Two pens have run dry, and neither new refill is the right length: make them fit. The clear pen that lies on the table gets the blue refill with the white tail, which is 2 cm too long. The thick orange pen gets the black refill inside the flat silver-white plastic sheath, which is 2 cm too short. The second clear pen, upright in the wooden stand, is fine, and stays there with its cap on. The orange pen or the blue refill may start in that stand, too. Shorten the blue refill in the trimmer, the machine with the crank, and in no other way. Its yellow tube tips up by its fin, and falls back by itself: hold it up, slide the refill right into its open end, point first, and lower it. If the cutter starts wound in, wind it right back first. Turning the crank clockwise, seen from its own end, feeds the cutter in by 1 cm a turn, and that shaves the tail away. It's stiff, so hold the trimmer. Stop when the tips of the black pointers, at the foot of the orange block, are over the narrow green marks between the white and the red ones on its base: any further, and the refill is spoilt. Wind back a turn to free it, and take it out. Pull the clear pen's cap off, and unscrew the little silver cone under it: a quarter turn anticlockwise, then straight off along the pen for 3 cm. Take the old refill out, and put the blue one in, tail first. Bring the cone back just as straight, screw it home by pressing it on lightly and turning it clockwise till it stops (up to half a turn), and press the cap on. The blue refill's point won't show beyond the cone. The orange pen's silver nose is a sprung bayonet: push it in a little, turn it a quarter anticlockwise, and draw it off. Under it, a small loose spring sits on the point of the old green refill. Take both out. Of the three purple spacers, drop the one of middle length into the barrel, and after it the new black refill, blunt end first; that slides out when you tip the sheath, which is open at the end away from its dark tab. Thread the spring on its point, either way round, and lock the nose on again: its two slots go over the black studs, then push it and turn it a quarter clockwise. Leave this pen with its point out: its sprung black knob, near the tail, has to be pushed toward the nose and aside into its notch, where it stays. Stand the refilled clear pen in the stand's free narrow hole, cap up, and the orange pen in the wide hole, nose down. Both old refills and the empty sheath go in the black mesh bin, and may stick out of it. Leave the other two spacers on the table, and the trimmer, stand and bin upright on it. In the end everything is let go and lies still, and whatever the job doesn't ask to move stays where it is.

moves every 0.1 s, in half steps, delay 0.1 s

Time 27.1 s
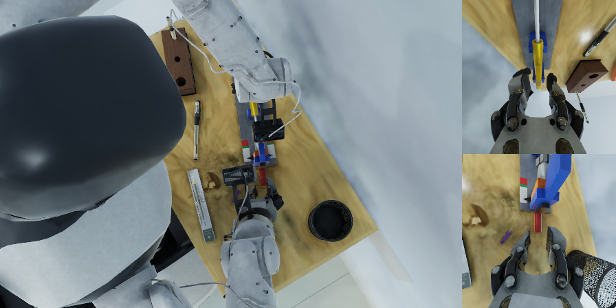C581 R519833285514575565594469516032e507752174 L512821339495598519401498485029e464714370

R502514513 L504470493490500496500
R501528524 L508440479477500495500
R497524524 L515452460460500492500
R498516515 L517482447452500489500
R497506508 L508498446450498490500
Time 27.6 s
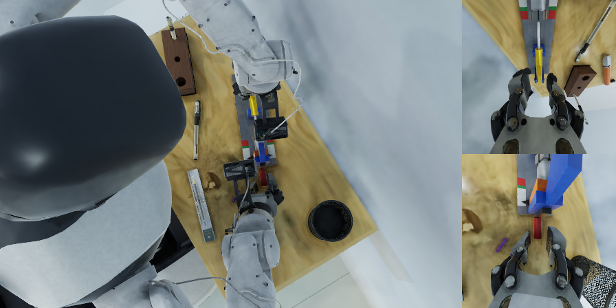C581 R520837289514575564594469515032e506755176 L514814330500600493401499485029e458713376

R495502504 L507500443449498492500e453544530
R496500502 L507500443449500492500e459548521
R496500502 L509502444446498492500
R496500502 L508502449448498493500
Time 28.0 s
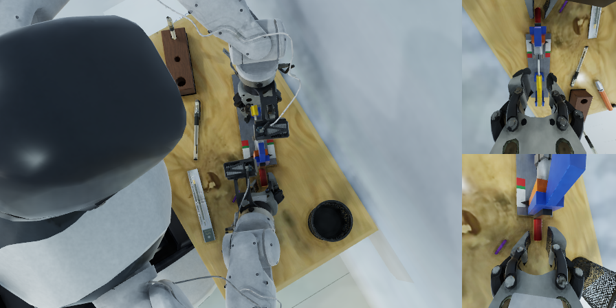C581 R520838289514575564594469515032e506755177 L515813316506588454401500486029e450721380

R496500502 L510504450450498493500
R496500502 L510504450450498493500
L509504451452498494500
L507516462461498495500
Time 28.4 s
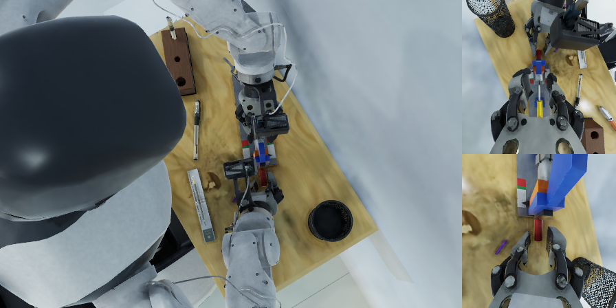C581 R519838289514575564594469516032e506755177 L517812305510564424401500486029e447731378

L505526473469498497500e515532472
L504526486480498497500e519516477
L502526497492500497500
L500516500
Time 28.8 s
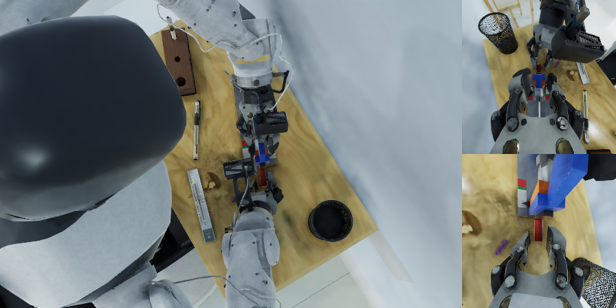C581 R519838289514575564594469516032e506755177 L518816300512550414401500486029e449737374

L501508503
L502504504
L502502504
hold
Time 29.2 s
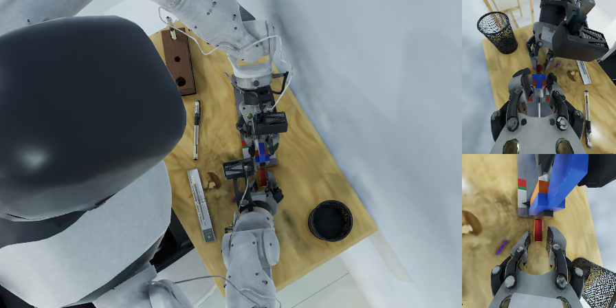C581 R519838289514575564594469516032e506755177 L518817300513549414401500485029e449737373

hold
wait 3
R500500500498502499469 L501502503500500500471
R500500500498502499469 L502502501500500500471
R499498502500500500482 L500500500500500500484
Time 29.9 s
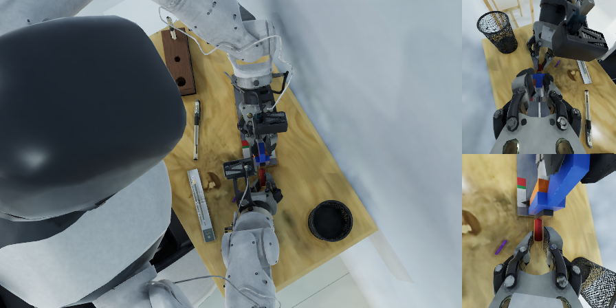C581 R519838289515576564594469516017e506755177 L518817300513550414401500486013e449737373

R499498502502500501485 L500500500500500500488
R499498502502500501485 L500500500500500500488
R499498502502500501485 L500500500500500500488
L496508502
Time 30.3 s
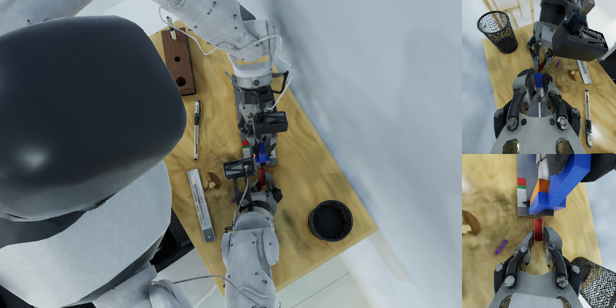C581 R520838289515575564594469516016e506755177 L518817300513550414401500486013e449737373

L490514505
L490516505
L489518507
L489518507e506494499
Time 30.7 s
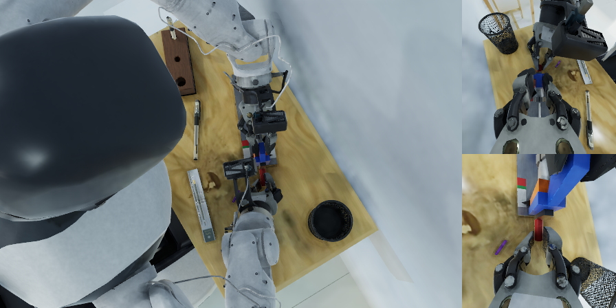C581 R519838289514575564594469516017e506755177 L518817300513548413401501485013e449737373

L489518507e507494500
L489520507505502503490
L489518507505502503490
L489518507505502503490
